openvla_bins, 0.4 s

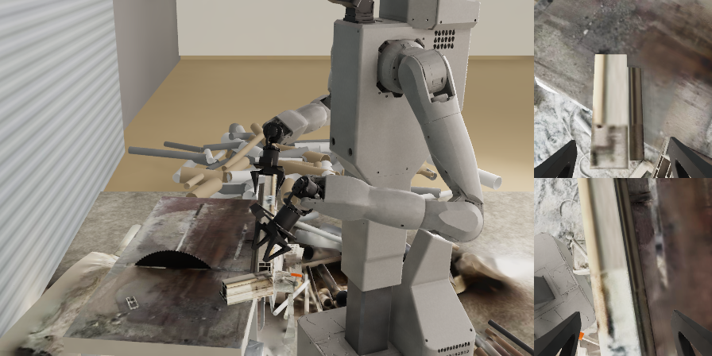R -3 48 2136, -12 98 -16, -98 -10 16, 69. L -16 202 1694, -60 80 3, -41 -34 85, 70. Camera 892, 0 -94 -34

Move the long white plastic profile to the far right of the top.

138 130 126 137 115 115 200 123 128 122 129 129 122 200
